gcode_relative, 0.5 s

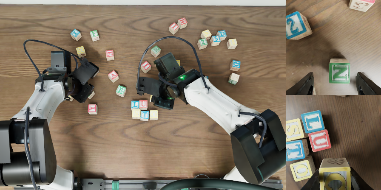R 308 -20 84, 13 33 -93, 98 -20 7, 30. L 349 231 63, 31 -19 -93, -58 -81 -3, 47. Camera 24 36 911, 33 -2 -94, 0 -100 2

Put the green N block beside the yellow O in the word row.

T1 G91 G1 X0.2 Y-0.7 Z-2.4 A-0.1 B0.1 C5.0 S22.6
T2 G91 G1 X0.0 Y0.0 Z0.0 A0.0 B0.0 C0.0 S48.5
